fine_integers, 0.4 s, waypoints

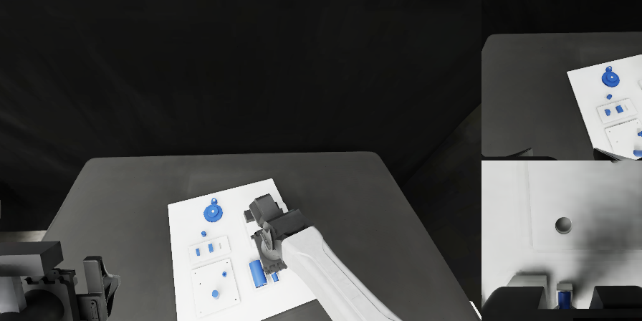R 378 -107 29, 9 2 -100, 24 -97 0, 10. L 341 243 228, 76 -2 -65, -3 -100 0, 74. Camera 269 -7 642, 63 -4 -77, -6 -100 1
37822,-10744,2946,-31049,-3743,-1425,1043,34061,24331,22752,28461,-467,13061,7382

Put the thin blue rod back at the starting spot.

38695,-11786,8642,-30727,-3790,-2659,0,34089,24329,22764,28460,-471,13060,7374
